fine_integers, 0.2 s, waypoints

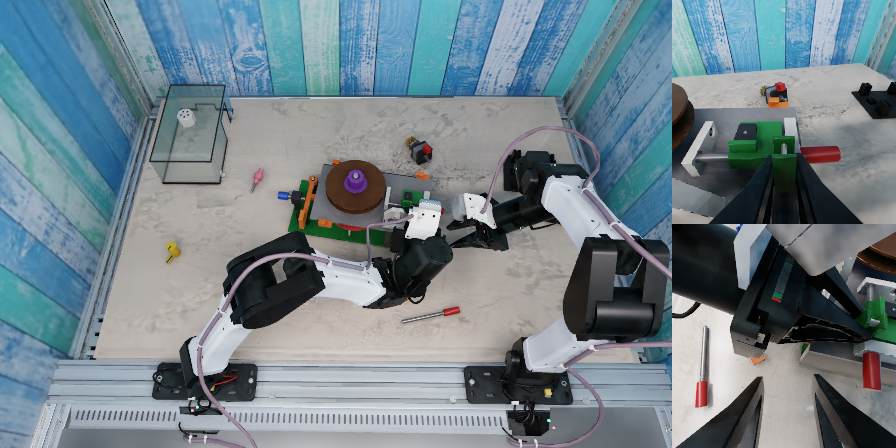R 261 -189 134, 0 74 -67, 100 5 5, 34. L 319 -127 120, 95 -21 -22, -21 -98 2, 14. Camera -177 29 949, 49 2 -87, 2 -100 -2
26148,-18854,13379,-16711,-17951,-7998,3406,31902,-12739,11997,23357,-2220,18576,1387

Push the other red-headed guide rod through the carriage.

21239,-21759,9647,-16965,-19552,-6102,3308,31885,-12592,11881,23169,-1640,19160,0
